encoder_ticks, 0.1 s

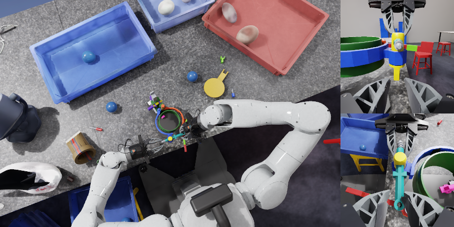R joints 38 -35 -50 -126 74 22 27, 314 -51 187, 3 59 -81, 100 -5 0, 23. L joints 40 -27 -4 -90 -60 -28 -56, 326 65 125, -7 -99 -14, -100 7 -2, 20. Camera 191 77 1257, 22 -10 -97, -41 -91 0
2484,1646,1483,614,2890,2296,2353,23,2502,1737,2001,1022,1371,1727,1407,20

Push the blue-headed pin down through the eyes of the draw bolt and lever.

2567,1708,1454,622,2820,2310,2460,22,2502,1737,2001,1022,1371,1727,1407,21
